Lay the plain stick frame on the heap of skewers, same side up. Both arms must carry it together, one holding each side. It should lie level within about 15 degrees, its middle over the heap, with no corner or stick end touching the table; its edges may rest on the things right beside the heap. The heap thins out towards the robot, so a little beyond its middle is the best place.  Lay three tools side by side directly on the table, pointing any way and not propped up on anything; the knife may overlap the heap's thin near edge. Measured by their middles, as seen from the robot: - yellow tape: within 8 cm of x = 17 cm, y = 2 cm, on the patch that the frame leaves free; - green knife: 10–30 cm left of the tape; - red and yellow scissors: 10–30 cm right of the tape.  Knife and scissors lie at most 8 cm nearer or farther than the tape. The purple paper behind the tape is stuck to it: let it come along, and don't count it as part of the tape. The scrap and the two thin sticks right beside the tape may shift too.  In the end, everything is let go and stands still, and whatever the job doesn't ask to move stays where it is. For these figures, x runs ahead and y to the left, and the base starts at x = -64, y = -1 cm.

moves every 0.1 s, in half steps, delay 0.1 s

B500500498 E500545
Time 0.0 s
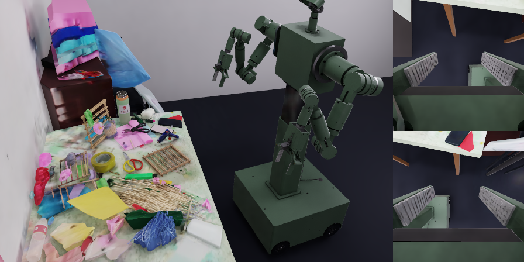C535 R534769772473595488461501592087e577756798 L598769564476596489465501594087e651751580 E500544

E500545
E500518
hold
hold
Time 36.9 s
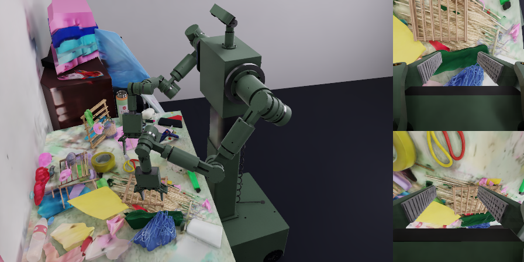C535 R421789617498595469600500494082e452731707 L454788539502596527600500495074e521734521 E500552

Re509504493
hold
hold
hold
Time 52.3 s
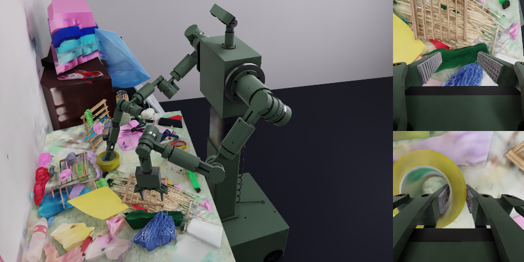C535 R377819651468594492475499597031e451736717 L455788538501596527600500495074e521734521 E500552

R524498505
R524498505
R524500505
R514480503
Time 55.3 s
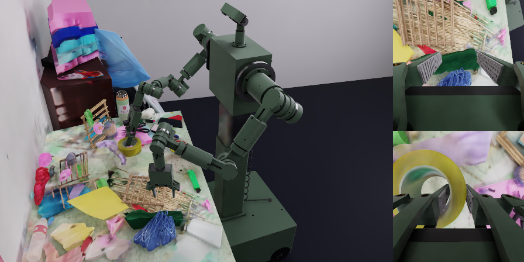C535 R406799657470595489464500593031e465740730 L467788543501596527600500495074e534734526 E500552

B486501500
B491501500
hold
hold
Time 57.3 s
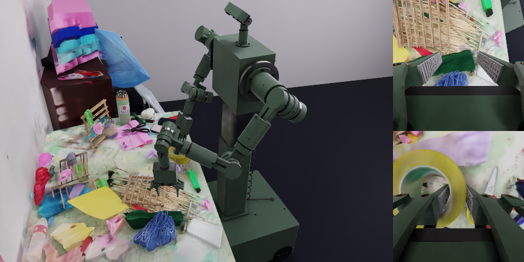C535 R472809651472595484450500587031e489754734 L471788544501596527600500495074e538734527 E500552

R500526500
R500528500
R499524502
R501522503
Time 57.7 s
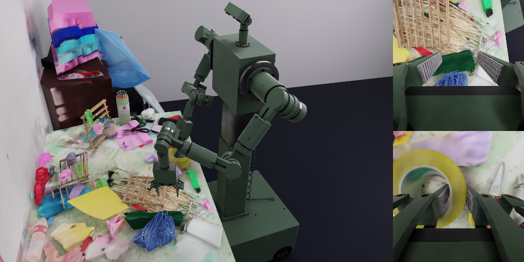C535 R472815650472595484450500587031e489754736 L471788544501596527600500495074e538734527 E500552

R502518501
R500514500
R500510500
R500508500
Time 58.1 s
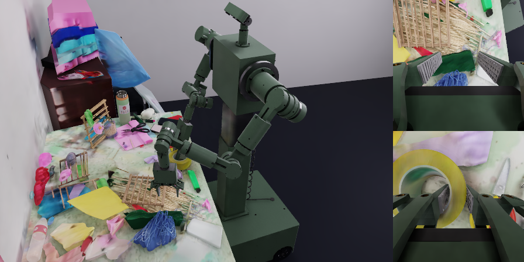C535 R472818650472595484450500587031e490755737 L471788544501596527600500495074e538734527 E500552

R500504500502500501522
R499500502502500501522
R500500500500500500521
R500500500500500500508
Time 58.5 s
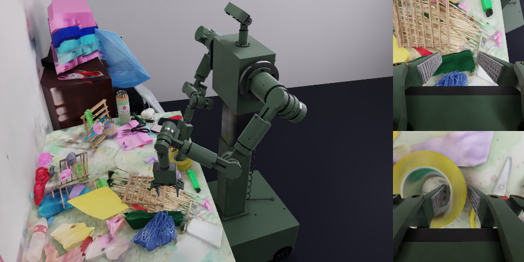C535 R472819650472595484450499587047e490755736 L471788544501596527600500495074e538734527 E500552

hold
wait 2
R500480500
R500460500
R498454499
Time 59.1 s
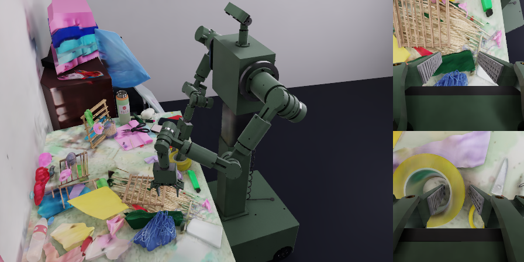C535 R472816651471595485451499587051e490754736 L471788544501596527600500495074e538734527 E500552

R497452501
R481450516
R467446532
R456448543
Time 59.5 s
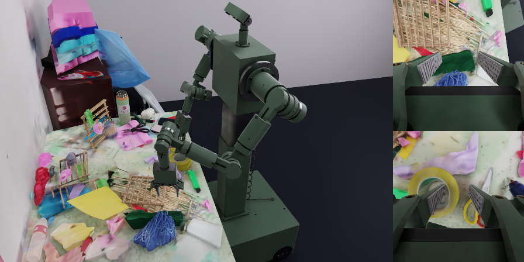C535 R469805654472595485450499587051e487753735 L471788544501596527600500495074e538734527 E500552

R447448551
R446450553
R446450554
R446452553
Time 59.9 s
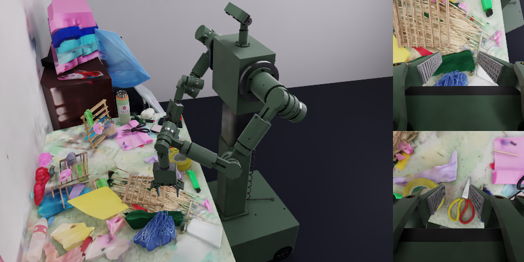C535 R460796663472595485450499587051e481751741 L471788544501596527600500495074e538734527 E500552

R446450553
R467470531
R492494505
hold
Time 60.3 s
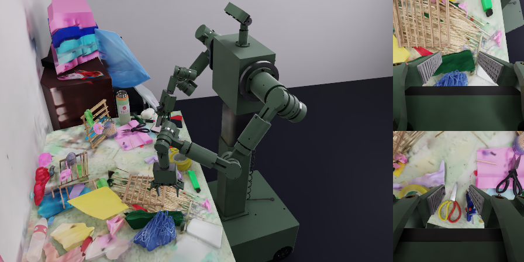C535 R450787673471595485451499587051e476748746 L471788544501596527600500495074e538734527 E500552

hold
hold
hold
hold
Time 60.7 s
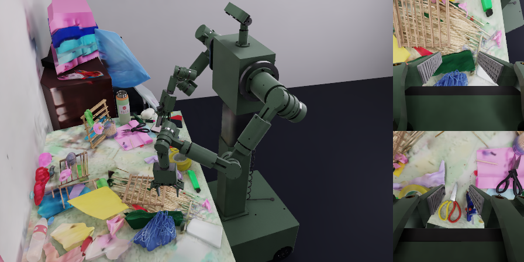C535 R450787673471595484451499587051e476748746 L471788544501596527600500495074e538734527 E500552

hold
hold
hold
hold
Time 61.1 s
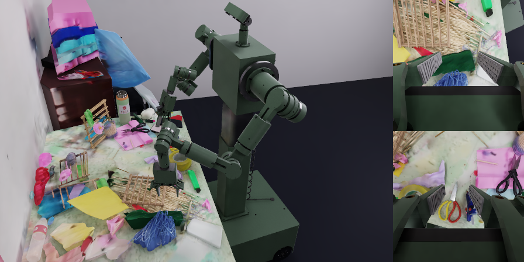C535 R450787673471595484451499587051e476748746 L471788544501596527600500495074e538734527 E500552

hold
hold
hold
hold
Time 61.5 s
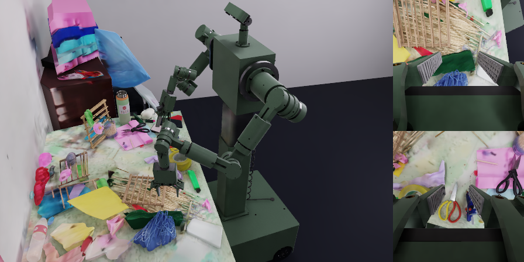C535 R450787673471595484451499587051e476748746 L471788544501596527600500495074e538734527 E500552

done
